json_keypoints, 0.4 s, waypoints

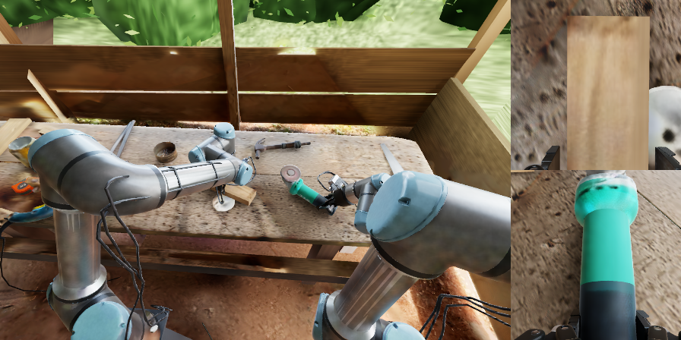R 506 -267 28, 28 41 -87, 82 -57 0, 52. L 572 146 28, -9 4 -100, -91 39 10, 88. Camera -47 -17 890, 64 4 -77, 6 -100 0
{"right": {"points": [471.9, -316.0, 131.9, 476.4, -246.1, 27.9, 535.9, -287.5, 27.9]}, "left": {"points": [582.9, 141.5, 147.2, 522.7, 167.2, 33.2, 621.0, 125.0, 22.5]}}

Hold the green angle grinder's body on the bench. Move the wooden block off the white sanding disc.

{"right": {"points": [472.2, -316.0, 132.0, 493.0, -257.6, 27.9, 519.7, -276.1, 27.9]}, "left": {"points": [582.4, 143.9, 138.6, 522.2, 169.6, 24.6, 620.4, 127.5, 13.8]}}
